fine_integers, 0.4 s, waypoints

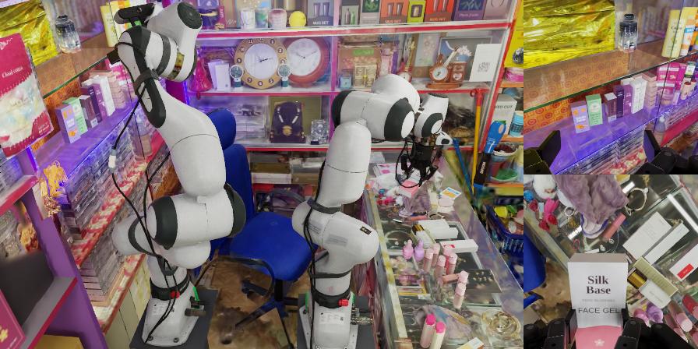R 490 -585 245, 1 7 -100, -61 -79 -6, 47. L 270 367 802, 51 76 -40, 83 -56 0, 89. Camera -889 -178 1111, 85 11 -52, 10 -99 -5
49047,-58491,24513,-29065,9862,286,4679,27030,36692,80196,-20020,-10663,-13065,8939

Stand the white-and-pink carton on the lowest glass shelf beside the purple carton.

57661,-44211,29265,-30731,5665,-3138,621,27036,36709,80203,-20042,-10653,-13052,8944
